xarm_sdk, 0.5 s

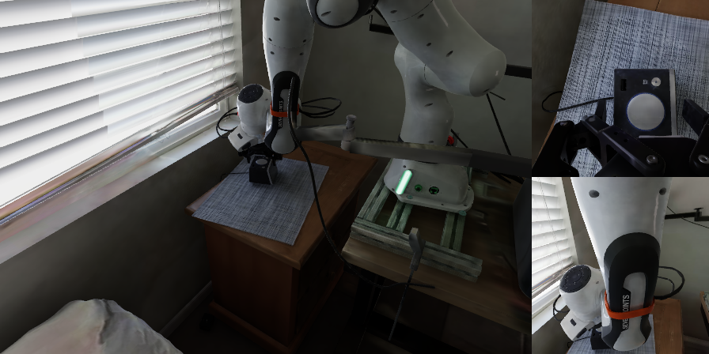R 478 2 65, 14 -41 -90, -94 -33 1, 86. Camera -48 865 685, 42 -71 -56, -86 -51 0
arm.set_servo_cartesian([478.0, 1.5, 65.4, 179.7, -26.0, -70.5])
arm.set_gripper_position(844)

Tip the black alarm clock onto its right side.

arm.set_servo_cartesian([474.7, -3.4, 44.6, 180.0, -24.9, -71.2])
